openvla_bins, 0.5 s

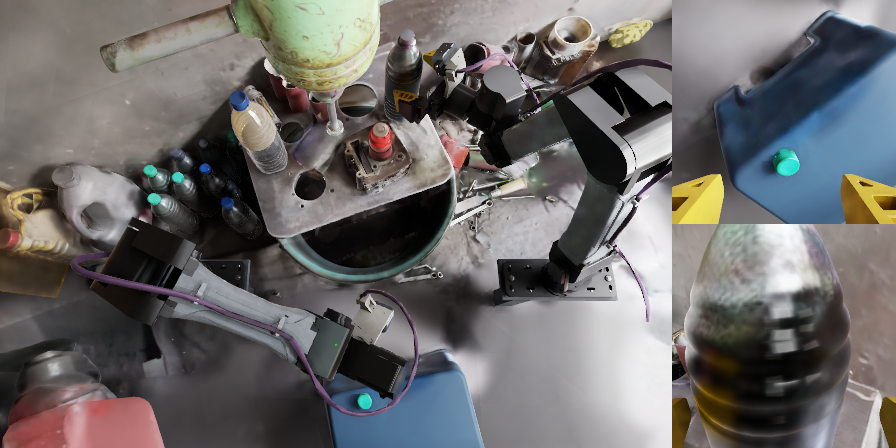R 153 -292 781, -76 -56 32, 63 -76 15, 92. L 56 248 735, 30 36 88, 86 30 -41, 56. Camera 812, -9 -29 -95

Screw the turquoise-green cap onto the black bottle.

120 123 132 127 129 128 255 136 173 138 127 104 116 153
